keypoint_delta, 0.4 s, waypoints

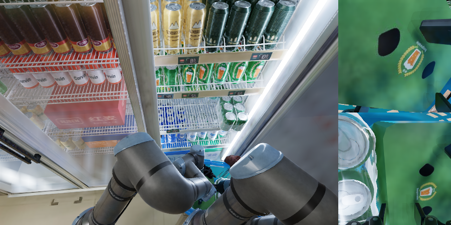R 246 1065 251, -30 94 18, -93 -33 14, 41. L 145 1086 207, 0 81 -59, 51 -50 -70, 88. Camera 890, 0 80 60, 100 0 0

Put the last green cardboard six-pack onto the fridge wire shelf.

R494487498491498498500499497 L507480500500503504507500499
